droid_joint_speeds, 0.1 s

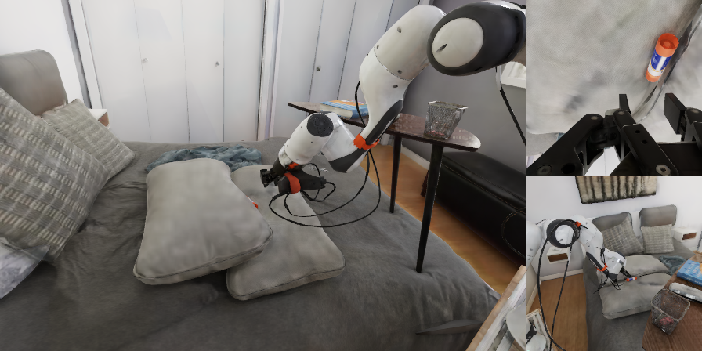R joints 8 47 -9 -97 -91 178 111, 744 75 -217, 61 -10 -78, 24 97 7, 38. Camera 81 647 245, 70 -56 -44, -60 -80 6

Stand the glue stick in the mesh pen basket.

[-0.07, 0.09, 0.12, 0.16, -0.58, 0.03, 0.65, 0.56]
